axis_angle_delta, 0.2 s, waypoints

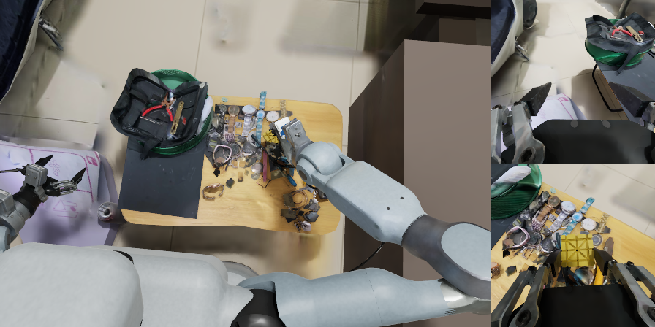R 422 -245 66, 40 28 -87, 58 -82 0, 58. L 292 330 108, 76 -22 -61, -27 -96 1, 101. Camera 136 -178 1120, 19 2 -98, 9 -100 0

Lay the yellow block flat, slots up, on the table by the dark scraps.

right position: -0.3 0.1 0.0; rotation: 0.42 0.72 0.54 0.5; gripper: 4.5
